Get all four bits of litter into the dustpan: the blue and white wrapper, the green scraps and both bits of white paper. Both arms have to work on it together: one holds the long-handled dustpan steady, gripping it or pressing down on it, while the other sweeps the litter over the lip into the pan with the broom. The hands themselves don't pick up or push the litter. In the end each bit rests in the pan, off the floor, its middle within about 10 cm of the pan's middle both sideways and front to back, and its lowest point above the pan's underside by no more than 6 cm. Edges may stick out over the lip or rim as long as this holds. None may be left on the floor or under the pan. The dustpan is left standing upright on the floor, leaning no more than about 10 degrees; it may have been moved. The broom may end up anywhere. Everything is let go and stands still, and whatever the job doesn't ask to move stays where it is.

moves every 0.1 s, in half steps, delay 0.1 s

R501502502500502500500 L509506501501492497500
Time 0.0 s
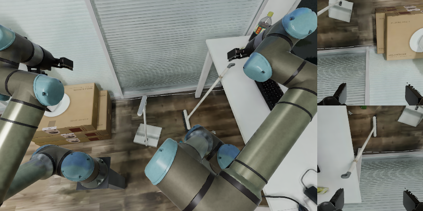C560 R586638388498587548400501494088 L393642377497588547400499496087

R504504505498504501500 L520510502501482496500
R506508513497510503500 L546526505502458489500
R510512518494514506500 L566536507503440484500
R515516525492520507500 L584548509506424481493
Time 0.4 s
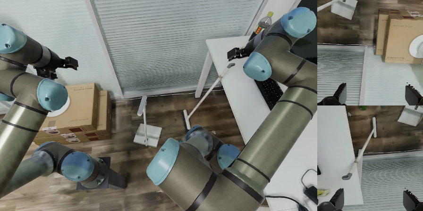C560 R587640389499588547400500498088 L398645378493588547402504479087

R510510518495514504500 L563534506504442486493
R512512521494516506500 L568538506503436484494
R507506514497510503500 L548528505502454489500
R516518528492522509493 L573540509505434484500
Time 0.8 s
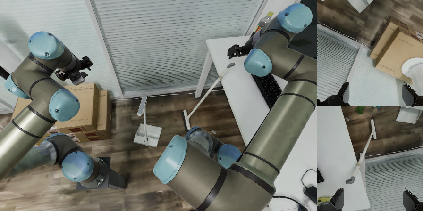C560 R590643393500590543401495510088 L413653379482588543423515438080

R511512520495516504493 L549526507504456488500
R519522531491526510493 L575542508504432482500
R510510518493514504500 L546524505502456489500
R520522533491526510500 L575542508503432484493
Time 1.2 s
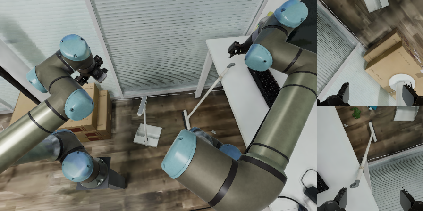C560 R592646398501592538403492523080 L424660380476589538452523415080

R522526539487532511500 L585546509504422482493
R533540559482546517492 L610560511506402475490
R533538559482548517492 L603556509507410477500
R536542562481552519488 L594552508505416479495
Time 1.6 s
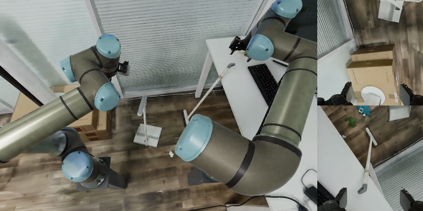C560 R597651405501595531411488543076 L438668382471591528497529404072

R537544564479554520495 L589550507505420479500
R540548569477556520491 L584546509504424480495
R539550571477558520495 L581544508504428482500
R540554573477560520490 L579542509504432482495
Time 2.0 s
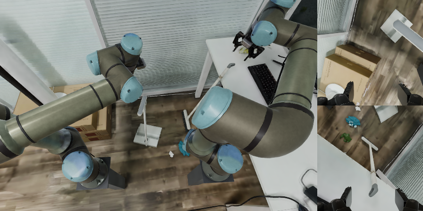C560 R605660418497599516437486576063 L456678383472595515553528420065

R541558575476562521494 L577544508505432484500
R540564573477560520490 L575546508505434484500
R537566572477558520495 L573546509503436484500
R527566554482546517494 L568550508505438484500
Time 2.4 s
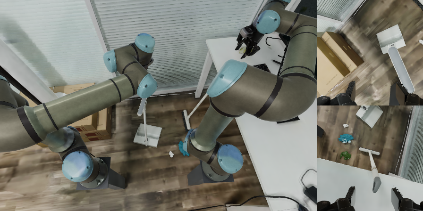C560 R611670430489599505468491594055 L468685385477597507581523446063

R517566543487534513500 L566552509503440484500
R505560520494516506500 L547564507502452489495
R498552511499506503500 L531574504501466491495
R494536500 L510566503501484496495
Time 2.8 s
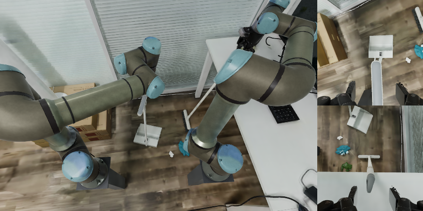C560 R614681437482598501487497599051 L479696386484599503596516478061

R494524502 L501550502501494497500
R498512501 L496524501
R498506501 L496510501
L498502501
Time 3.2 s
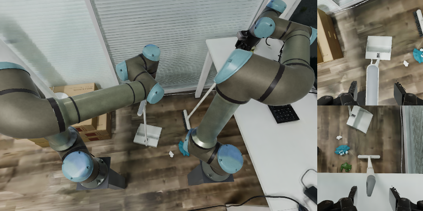C560 R613685437482598501487497599051 L479704386486599503597514482058

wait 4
R497512499 L497512499
R495524498 L495522498
R487556498 L490554497498502501500
R482580498 L486576496
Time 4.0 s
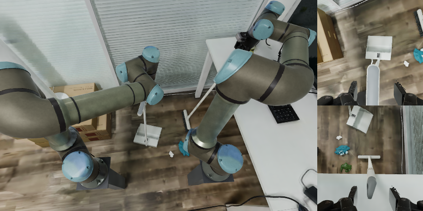C560 R612688437482598501487497599051 L479707386486599503597514482058

R480596498 L484592497
R482594498 L485590499
R485574501 L490572501
R489556499 L492552501
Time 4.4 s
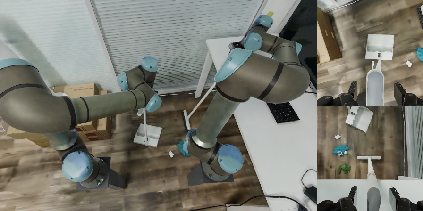C560 R609705436482598501487497599051 L476722386486599502597515481058

R494532502 L496528501
R496522499 L496520501
R498510501498500501460 L498510501500502500460
R500504500498500501460 L498506501500502500460
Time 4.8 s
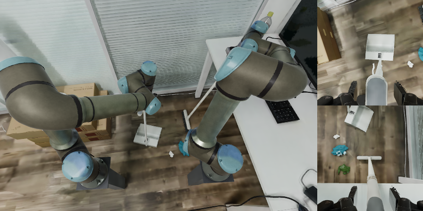C560 R607711436482598501487497599050 L475728386486599502597515481057

R501502502500500500460 L500502500500500500460
R503500501502500499466 L500500500500500500460
R503500501502500499478 L500500500500500500472
R502498499500500500478 L500500500500500500471
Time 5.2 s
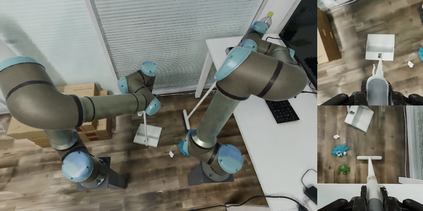C560 R607711437482598501487497599022 L475729386486599502597515481028

R502498499500500500478 L500500500500500500471
hold
hold
hold
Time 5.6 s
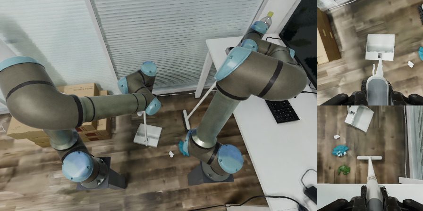C560 R608711436482598501487497599022 L475729386486599502597515481028

hold
hold
R496492499 L500488500
R492486496 L500478500
R480472490501500496490 L511466509500510500490
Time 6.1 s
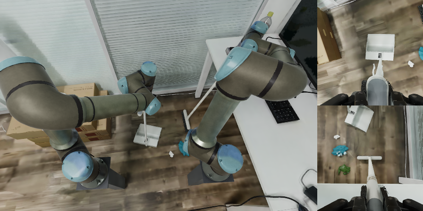C560 R607710436482598501487497599022 L475727386485599502597515480028

R472460486502500493490 L526460521502520499490
R468460481502498489490 L549472538502538499490
R474466479502496487490 L563488548502550499490
R478480474502492482490 L575500557500560500490
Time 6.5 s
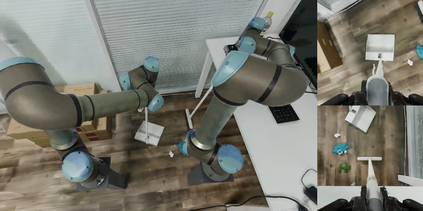C560 R603704434487599502486496599022 L480722390486599505593515465028

R479484469504492480490 L576498561500562500490
R481494462505492477490 L576498563500562500490
R480498460505492477490 L578500560500562500490
R483506455503492478490 L578500560500562500490
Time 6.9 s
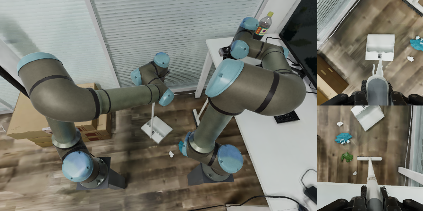C560 R600701428500600504481496598022 L494722401489599509572515432028

R482510453504492480490 L577500558500564500490
R486516446505492479490 L576498561500564500490
R487520445505490479490 L576498561500562500490
R490524446505492479490 L576500561499560498490
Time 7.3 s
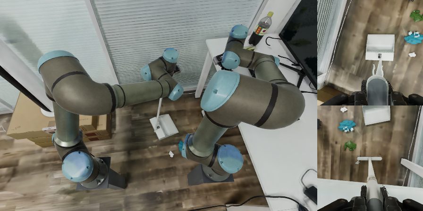C560 R598703419514599507475496597022 L508723412493599513539515409028

R491526450504492482490 L573500558499560498490
R494524458504494486490 L563502548500552500490
R496520463502494489490 L552504541500542500490
R496514476502498493490 L529514524500524500490
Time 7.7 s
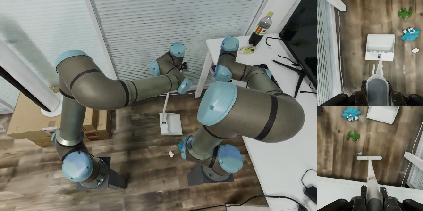C560 R596708409525596511470497595022 L522723422499599514502514401028

R497512484 L515522512500512500490
R498506494 L503516501
R499504496 L501508502
hold
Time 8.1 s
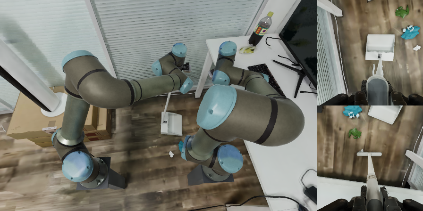C560 R596709407526596512470497595022 L523726424499599514497514401028

hold
hold
hold
hold
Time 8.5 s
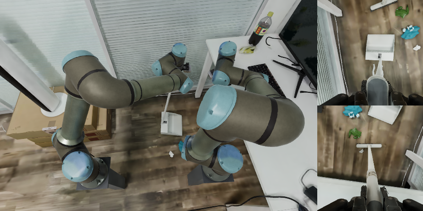C560 R596709407526596512470497595022 L523726424499599514497514401028

hold
hold
hold
hold
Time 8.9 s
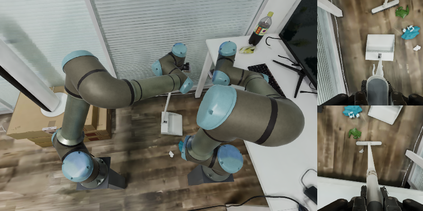C560 R596709407526596512470497595022 L523726424499599514497514401028

R497500499499498504490
R496500499497498510490
R496500499494498519490
R496500499493500522490
R496500499494500519490
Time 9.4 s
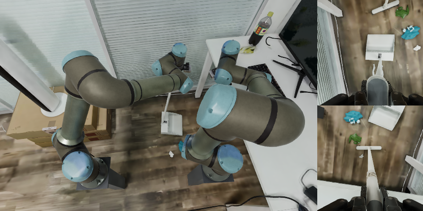C560 R595709407519598509469497595023 L523726424499599514497514401028

R496500499496500514490
R499488498499500509490
R502476493
R504458480503516501490
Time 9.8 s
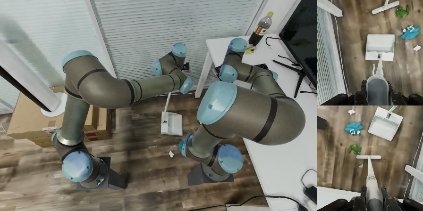C560 R595708406510599507469496595022 L523726424499599514497514401028

R508448468503530501490
R517462452501560502490
R525480443501580502490
R530496433501596502490
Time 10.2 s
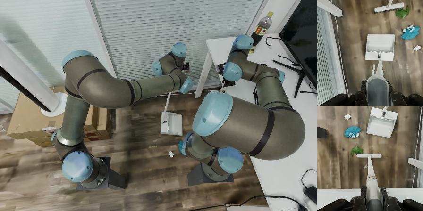C560 R597701399511599505494495600022 L523726424499599514497514401028

R530496426501598502490
R530500428500596500490
R528500433499594498490
R522502454499580496490
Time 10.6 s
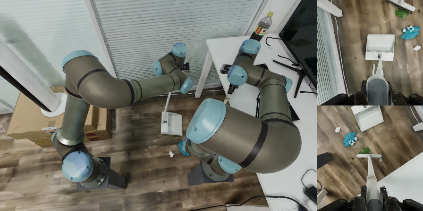C560 R602701386511599498553495585022 L523726424499599514497514401028

R515502470497566497490
R509502490497542499490
R506500500497528499490
R504500505499512498490
